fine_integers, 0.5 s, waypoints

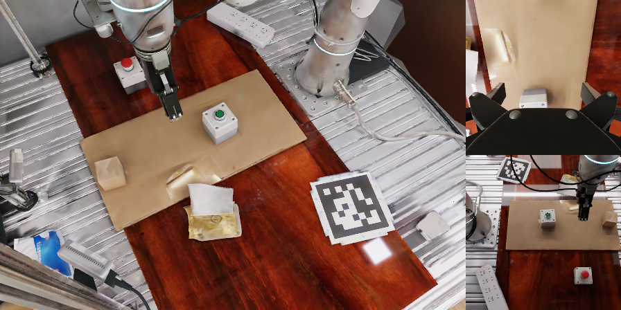R 504 5 192, 1 0 -100, 0 -100 0, 96. Camera 612 510 893, -24 -40 -89, -88 47 3
50402,507,19179,31401,60,226,9600

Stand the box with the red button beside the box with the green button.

54055,-13904,14179,31401,60,226,9600
